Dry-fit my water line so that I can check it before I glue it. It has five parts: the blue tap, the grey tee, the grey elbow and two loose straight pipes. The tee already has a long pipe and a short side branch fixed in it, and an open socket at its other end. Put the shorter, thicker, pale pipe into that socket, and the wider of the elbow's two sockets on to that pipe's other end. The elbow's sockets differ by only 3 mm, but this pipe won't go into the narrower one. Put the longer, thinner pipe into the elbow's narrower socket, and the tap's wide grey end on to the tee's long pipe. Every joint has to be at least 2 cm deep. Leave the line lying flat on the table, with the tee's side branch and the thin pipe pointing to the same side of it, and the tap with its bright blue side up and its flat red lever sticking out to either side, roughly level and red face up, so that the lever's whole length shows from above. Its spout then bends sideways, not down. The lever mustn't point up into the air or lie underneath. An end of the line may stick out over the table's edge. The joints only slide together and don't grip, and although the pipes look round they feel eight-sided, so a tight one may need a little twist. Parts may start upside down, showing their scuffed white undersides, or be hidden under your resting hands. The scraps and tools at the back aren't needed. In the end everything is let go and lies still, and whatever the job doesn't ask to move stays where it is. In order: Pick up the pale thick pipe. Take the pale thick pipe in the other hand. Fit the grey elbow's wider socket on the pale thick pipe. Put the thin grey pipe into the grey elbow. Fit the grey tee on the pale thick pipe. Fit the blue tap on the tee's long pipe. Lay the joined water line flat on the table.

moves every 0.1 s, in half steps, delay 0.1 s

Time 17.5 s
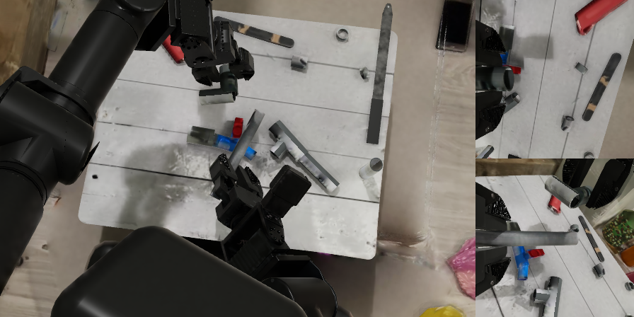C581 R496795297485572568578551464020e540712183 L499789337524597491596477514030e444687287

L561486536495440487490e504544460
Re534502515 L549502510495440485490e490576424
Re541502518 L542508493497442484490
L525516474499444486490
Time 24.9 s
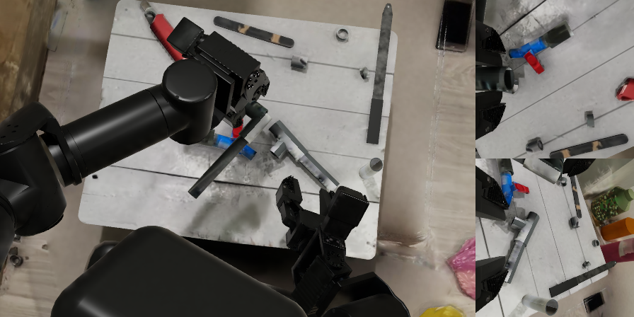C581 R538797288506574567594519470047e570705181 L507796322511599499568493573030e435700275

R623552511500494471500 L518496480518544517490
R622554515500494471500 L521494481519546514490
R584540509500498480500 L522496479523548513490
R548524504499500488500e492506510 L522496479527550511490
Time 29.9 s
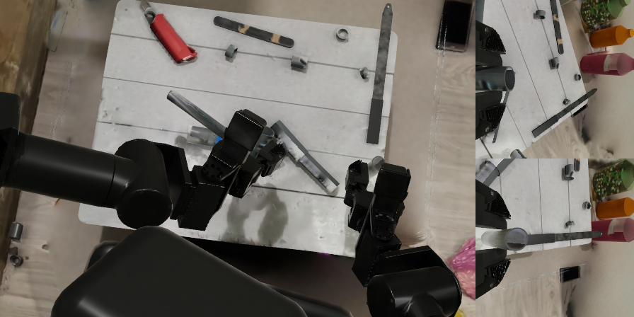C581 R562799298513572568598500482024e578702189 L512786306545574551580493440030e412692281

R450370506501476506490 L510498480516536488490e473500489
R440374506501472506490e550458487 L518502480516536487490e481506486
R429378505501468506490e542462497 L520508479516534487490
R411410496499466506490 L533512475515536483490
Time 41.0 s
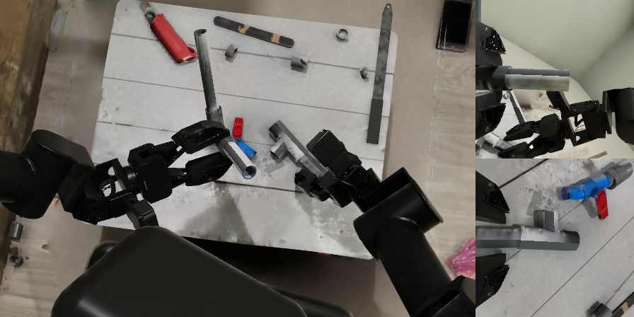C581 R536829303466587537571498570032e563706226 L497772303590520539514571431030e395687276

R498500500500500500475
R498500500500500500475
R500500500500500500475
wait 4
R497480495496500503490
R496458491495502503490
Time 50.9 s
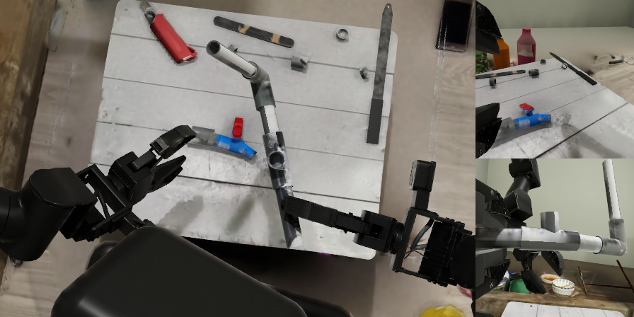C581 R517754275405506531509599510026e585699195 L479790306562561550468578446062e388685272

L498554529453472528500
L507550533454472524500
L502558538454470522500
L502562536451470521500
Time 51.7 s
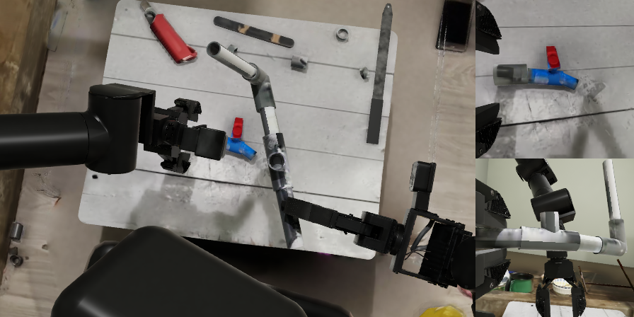C581 R517755275405506531510599510026e585699195 L479816314526596509481514403062e411692281

L498518509488492502500
L498508509494494501500
L499504504
hold
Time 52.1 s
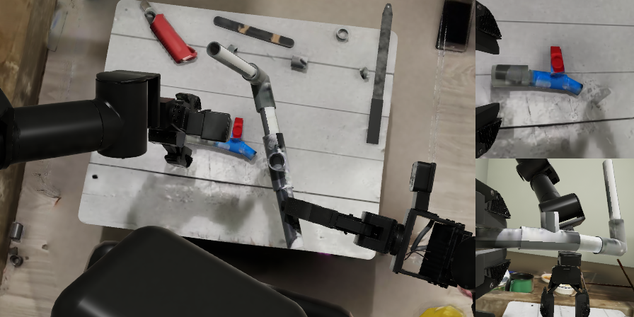C581 R517755275405506531510599510026e585699195 L479819315524597504483508402062e416693281

hold
hold
hold
hold
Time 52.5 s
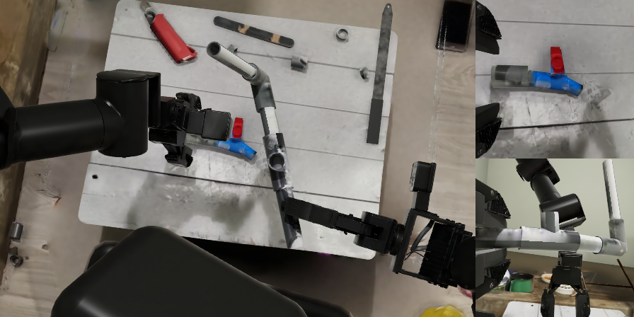C581 R517755275405506531510599510026e585699195 L479819315524597504484508402062e417693281

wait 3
L502518502502500502500
L507532503505500503500
L508532498
L505528495502502502500
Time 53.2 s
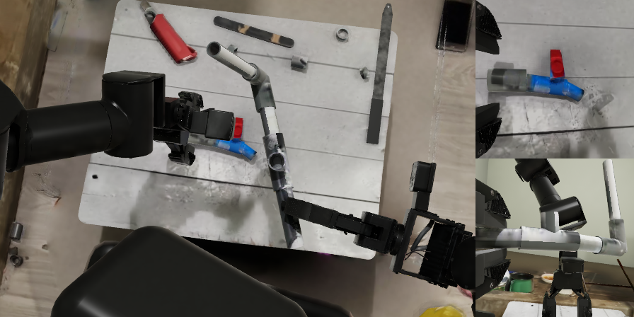C581 R517755275405506531510599510026e585699195 L480823316523597506484510402062e421695280

L500526498
L501524496
L499516496
L501514494
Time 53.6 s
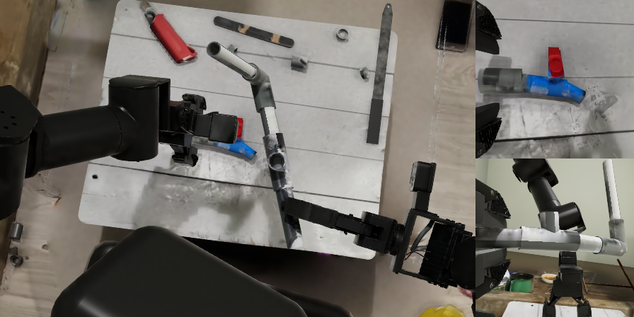C581 R517755275405506531510599510026e585699195 L481826317523597507484511402062e425697279

L501516494
L501518494
L499516496
L499514496
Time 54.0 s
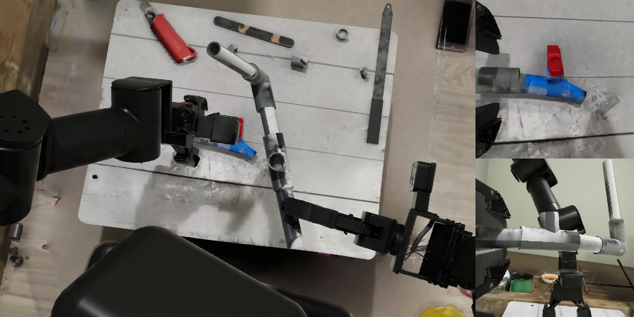C581 R517755275405506531510599510026e585699195 L482829317523597507484511402062e429698277

L499510494500500502460
L499506494500500502460
L499502494500500500460
L499502496500502500463
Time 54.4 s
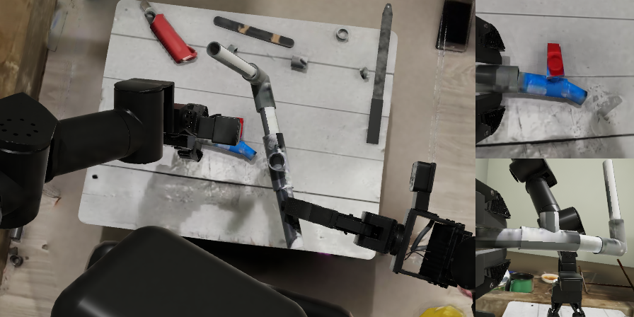C581 R517755275405506531510599510026e585699195 L482830317522597507484511402035e430699277

L497502496500502500467
L497502496500500500467
L497502496500500500467
L497502496
L497502496
L499502496
L499502496
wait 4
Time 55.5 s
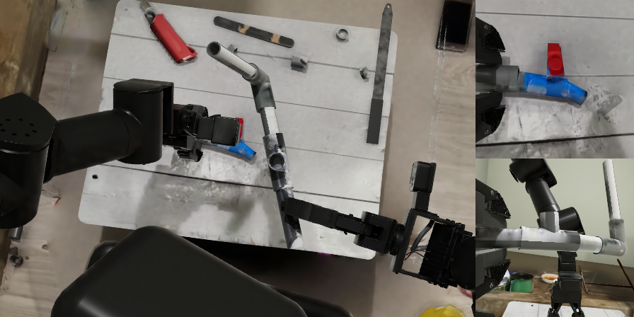C581 R517755275405506531510599510026e585699195 L482830317523597507484511402035e427698277

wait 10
L500500498
L498478490502504500490
L499456484504506499490
L499430457514522491490
L500416431525534482490
L493422399526540478490
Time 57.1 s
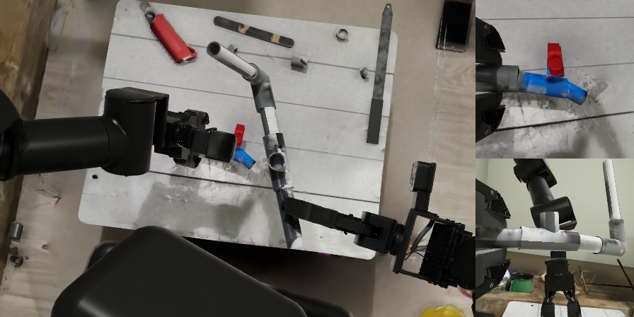C581 R517755275405506531510599510026e585699195 L482819311528595513475520405035e414694279

L494428393528542478490
L499430388527542474490
L505428387525542472490
L507428388526540470490e430476460
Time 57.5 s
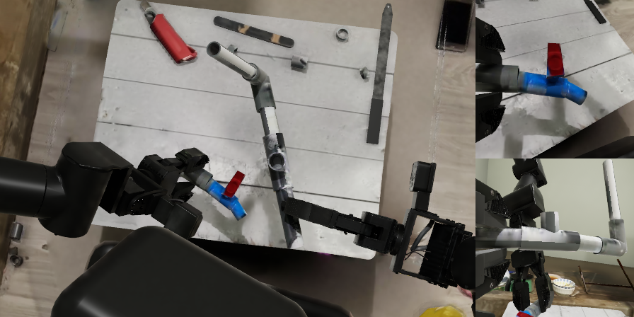C581 R517755275405506531510599510026e585699195 L482802288552582521453549426035e391686274

L511430389526540466490e442480459
L517432388523538463490
L525432395524536460490
L536430400523534456490
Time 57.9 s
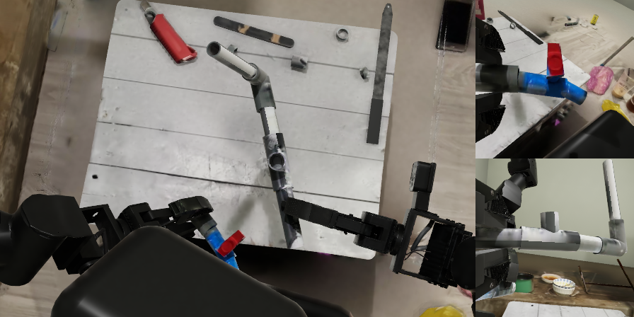C581 R517755275405506531510599510026e585699195 L486788269576563519453572449035e383683268

L541432403521534455490
L554434419518532451490
L567432429518528449490
L583434448517524445490e554552495
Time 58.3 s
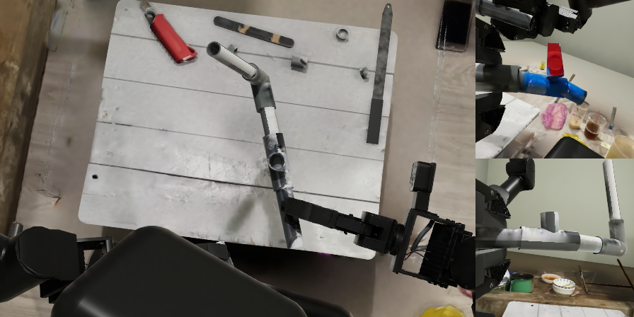C581 R517755275405506531510599510026e585699195 L497772252595529507474592471035e385687266

L594436460513520444490
L602440491512512448490
L606444506510510451490
L580462512509506465490
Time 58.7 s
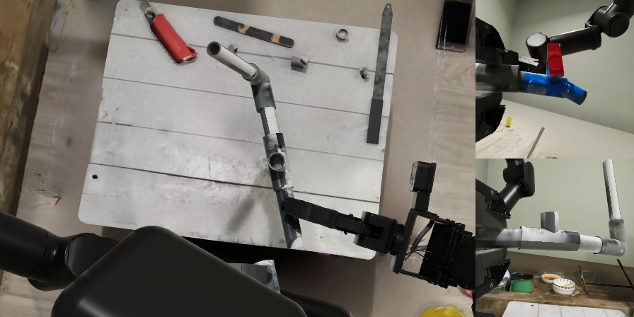C581 R517755275405506531510599510026e585699195 L516758245599490496509598481035e399697266

L554478513506502478490
L528490508502500489490
L520494506501500494490
L507498503
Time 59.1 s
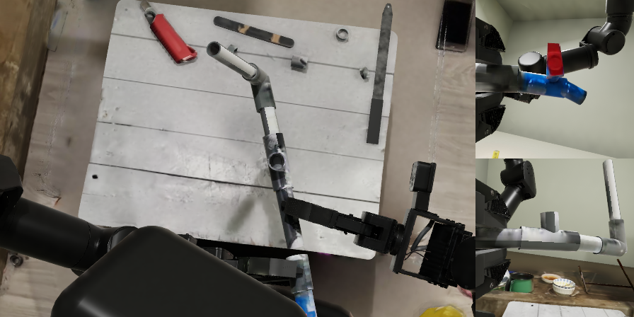C581 R517755275405506531510599510026e585699195 L526753247597475493524596484035e411703266

L503500504
hold
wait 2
L502500508
L501500512500502498490
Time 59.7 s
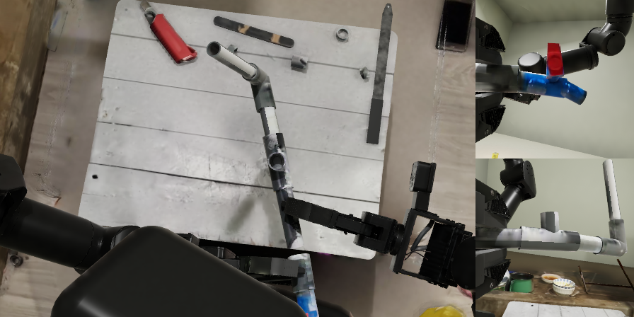C581 R517755275405506531510599510026e585699195 L527753247596474493524596484035e412703266

L499500516
L500500518501502496490
L499500515
L501502514
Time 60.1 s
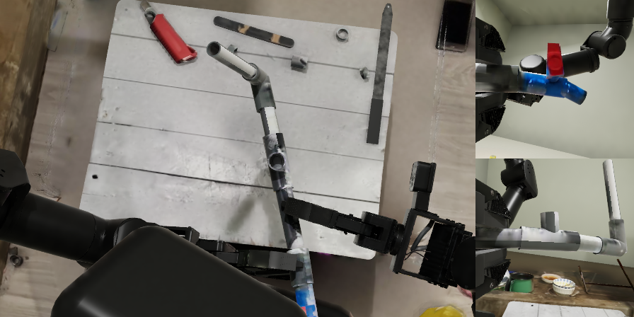C581 R517755275405506531510599510026e585699195 L526754250596472492526595483035e413703267

L500506510
L503510505
L504512501
L502514502
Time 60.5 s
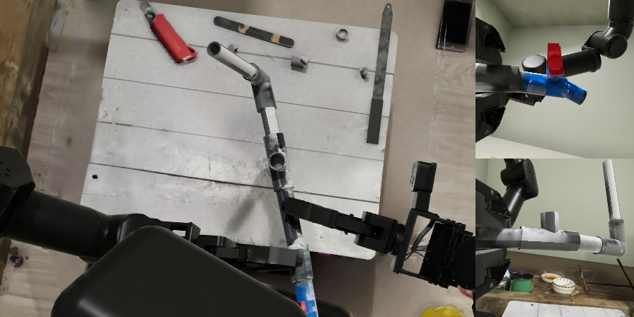C581 R517755275405507531510599510026e585699195 L526755251595471492527595484035e415703267

R498498500 L501512506
R496496501 L500512508
R496494501 L499510513507498505490
R496494501 L497512515514496507490
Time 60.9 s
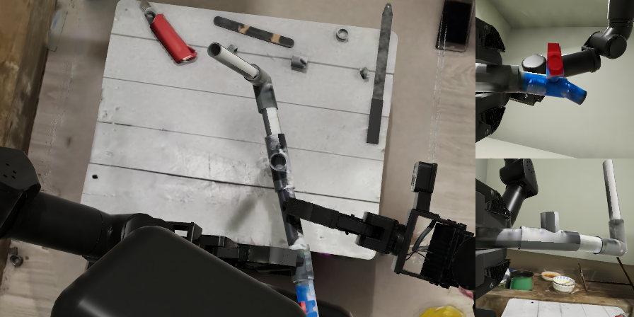C581 R518756275405507532511599510026e585699195 L527755251595471491528595484035e416704266

R496494501 L497512517520494508490
R496494499 L498510519524494507490
R496494499 L495506517526496507490
R496494499 L495504515526496507490
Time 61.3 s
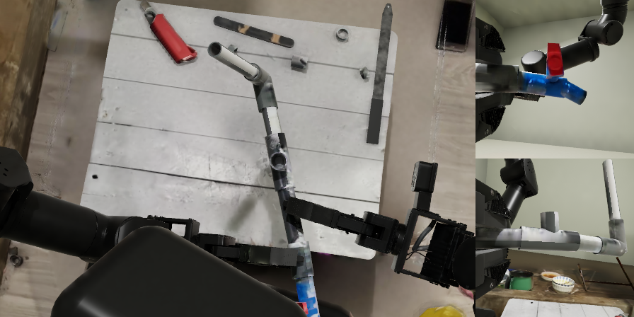C581 R518755275405507532511599510026e585699195 L526756253597476490524597500035e413703267

R496496499 L495500515515496505490
R496498499 L495498515
L497498513
L497498515
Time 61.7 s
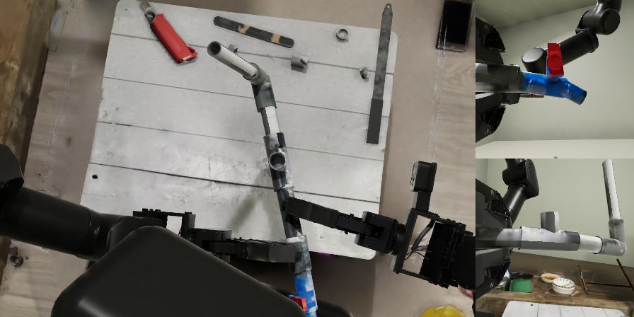C581 R517755275405506532510599510026e585699195 L526756255597478490522597507035e411701268

L497498515
L497498517
L498498519
L498498519
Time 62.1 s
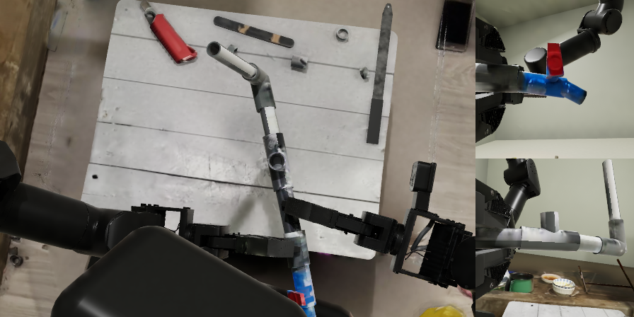C581 R517755275405506531510599510026e585699195 L525756257597479490522597507035e411700269

L498500519
L498500519
L498500521
L496498521
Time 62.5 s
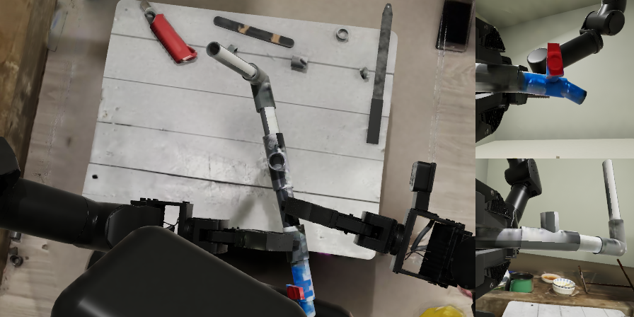C581 R517755275405506531510599510026e585699195 L525755259597479490522597506035e411700270

L497500517
L500500508
L501500504
hold
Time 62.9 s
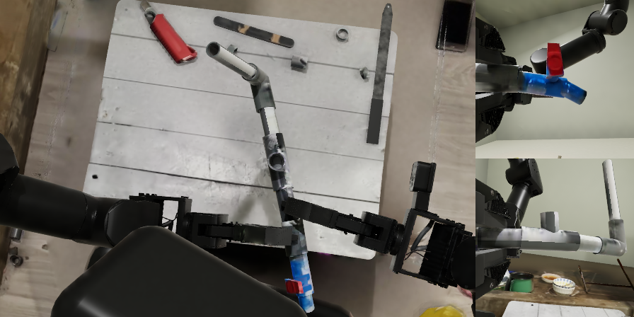C581 R517755275405506531510599510026e585699195 L524755261597479490522597507035e411700271

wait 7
L500500502500500500518
L500500502500500500518
L500500500500500500515
L499502496500502500507
L499502496
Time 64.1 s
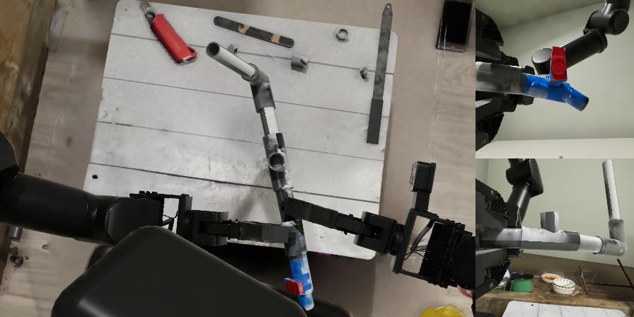C581 R517755275405506531510599510026e585699195 L525755262597479490522597507050e411699271

L499500496
L497500495
L496500493
L469506500
L442512508
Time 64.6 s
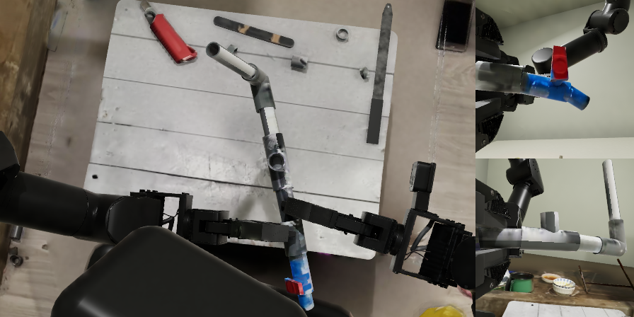C581 R517755275405506531510599510026e585699195 L523755263597478490523597507051e410699271

L434516524499498504500
L438514538499496504500
L459506529
L467504538499498504500
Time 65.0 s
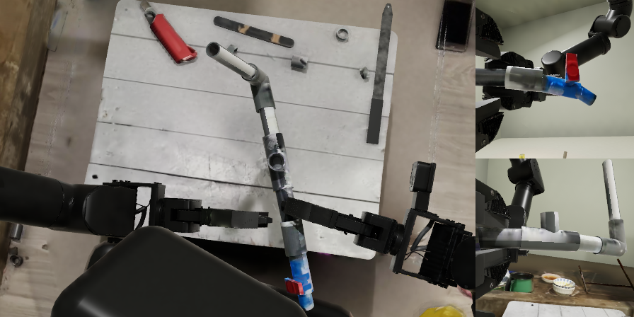C581 R517755275405506531510599510026e585699195 L512757269598480492521598508051e404696272

L466500550497496505500
L466500554497496505500
L477498556496496503500
L483494563496494503500
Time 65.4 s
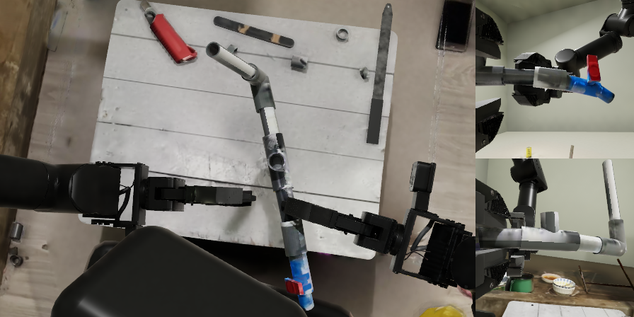C581 R517755275405506531510599510026e585699195 L506757280598483495518598505051e402693275

L484494561499494504500
L492496549
L498498539498498502500
L503496532498498502500e498498500
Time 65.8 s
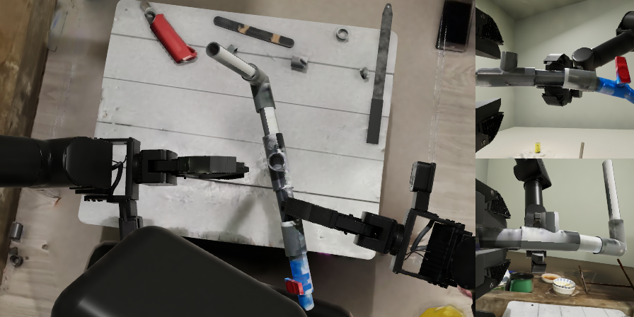C581 R517755275405506531510599510026e585699195 L505756291599485499515599505051e402691277

L503498522e498500498
L497500517498498502500
L498502509
L500498510
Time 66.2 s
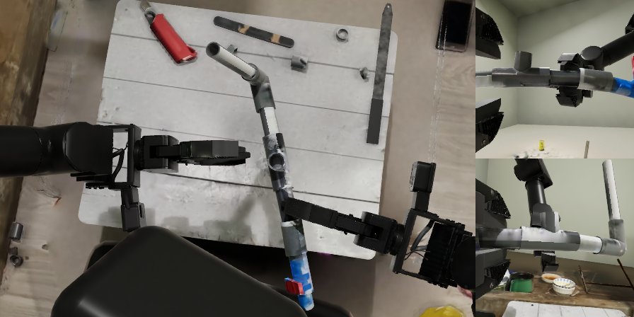C581 R517755275405506531510599510026e585699195 L505755295599486500514599505051e402690278

L500498510498498500500
L502500510
L504500507
L502500508
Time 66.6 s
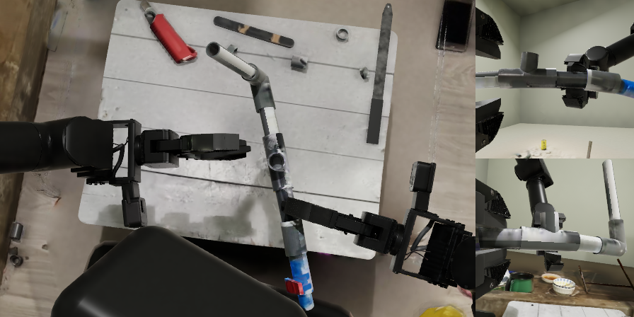C581 R517755275405506531510599510026e585699195 L506755298599487501513599504051e402690278

hold
hold
L499500496
L499500496
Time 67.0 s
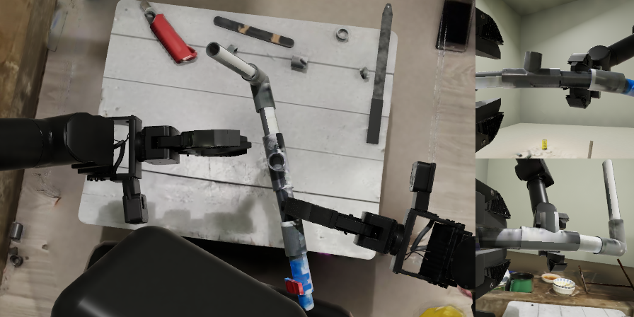C581 R517755275405506531510599510026e585699195 L506755299599487501513599504051e403690279

L499502496
L499502496
L499502496
L499502496
L499502496
L499502496
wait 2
L518498498
L533496499498500502500
L531494500
L526490505
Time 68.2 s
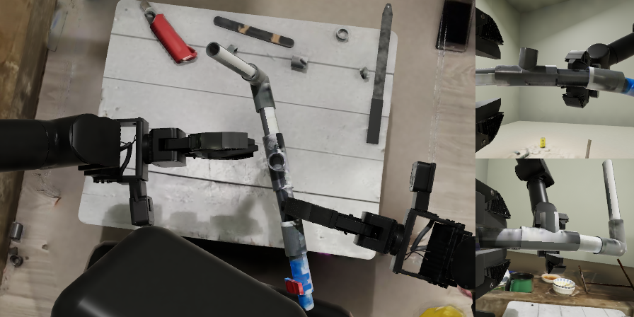C581 R517755275405506531510599510026e585699195 L510755298599488501512599503051e404690279

L524492505
L524492505
L513494505
L511496504
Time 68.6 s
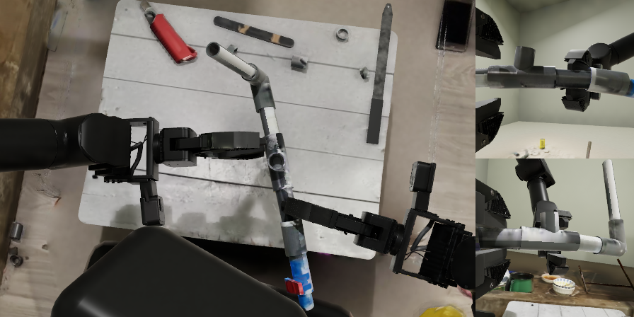C581 R517755275405506531510599510026e585699195 L514754298599487501513599503051e406691279

L511496506
L515494505
L516494507
L513494505
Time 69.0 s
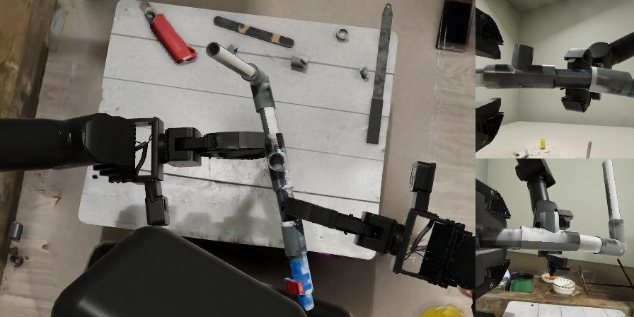C581 R517755275405506531510599510026e585699195 L516754298599488501512599503051e407691280

L507496505502500500460
L503498505502500500460
L503498505500500500460
L501498504500498500470
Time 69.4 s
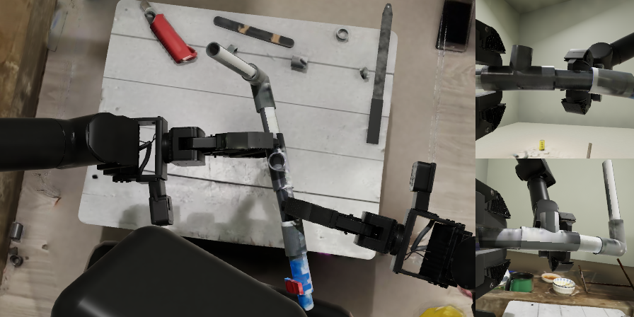C581 R517755275405506531510599510026e585699195 L517754298599487501513599503031e408691280

L501498504500498500470
L501498504500500500470
L501498504
L501498504
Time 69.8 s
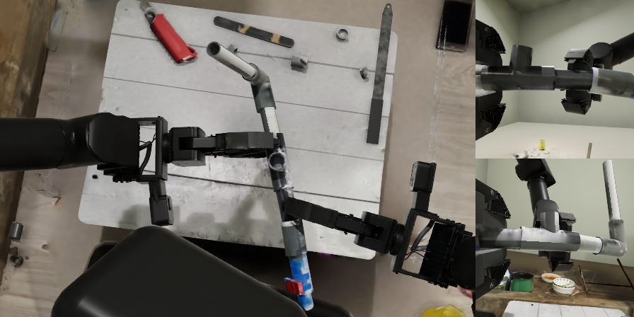C581 R517755275405506531510599510026e585699195 L517754298599487501513599503032e408691280

L501498504
L501498504
L501498504
L501498504
L501498504
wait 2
R500500500500500500530
R500500500500500500530
R500500500500500500526
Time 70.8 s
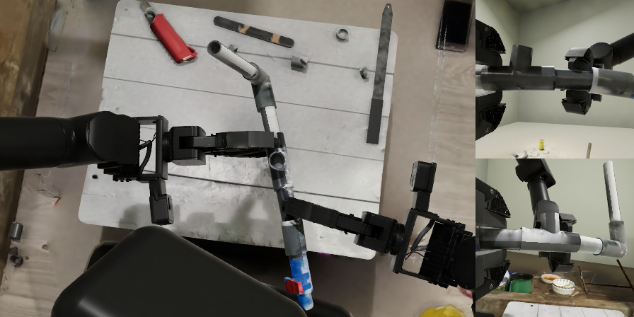C581 R517754275405505531509599510043e585699195 L517754299599488501512599503032e408691280

R502504500500500498512
R502504500
R502504500
R502504500
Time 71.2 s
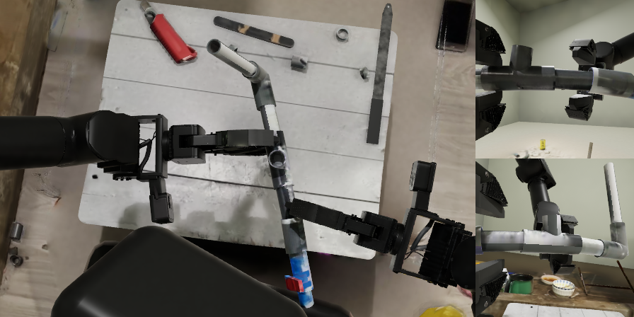C581 R517754275405505531509599510054e586698194 L517754299599488501512599503032e408691280

R502504500
R529502490502502498500
R557502482503502495500
R546504486
R541508491506508491500
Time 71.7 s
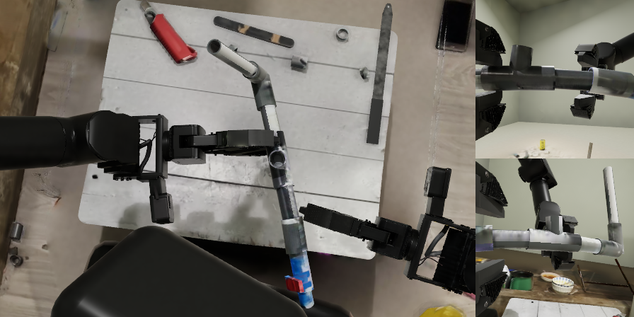C581 R524754273406507532511599512054e589695191 L517754299599488501512599503032e408691280

R550512485511514483500 L500502498
R557516482513516475500 L491512498499494506490
R550514485517518472500 L485522499497488513490
R542514487517518472500 L475534497492482522490
